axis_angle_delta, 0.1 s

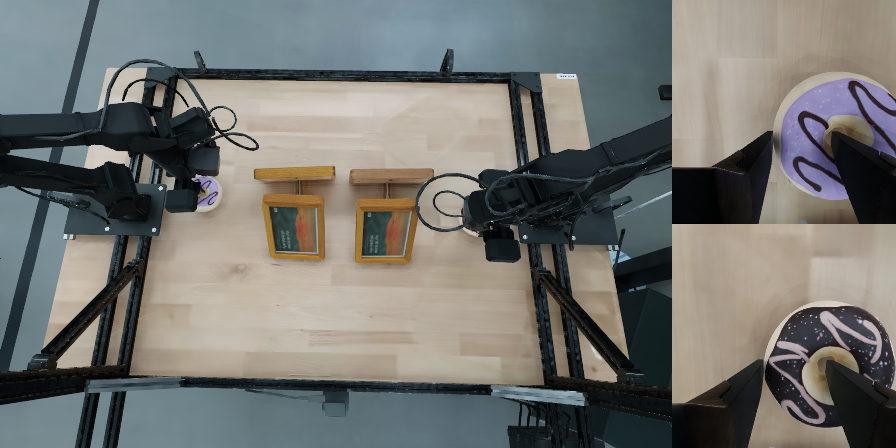R -36 -308 50, -1 15 -99, 100 0 -1, 39. L 56 309 49, -1 -15 -99, -100 0 1, 36. Camera -299 -6 884, 30 1 -95, 2 -100 -1

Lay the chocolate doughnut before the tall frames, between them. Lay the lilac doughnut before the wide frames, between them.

right position: -1.2 0.8 0.0; rotation: 0.54 -0.69 -0.48 0.4; gripper: 0.0
left position: 1.2 -0.9 0.1; rotation: -0.65 -0.21 -0.73 0.5; gripper: 0.0
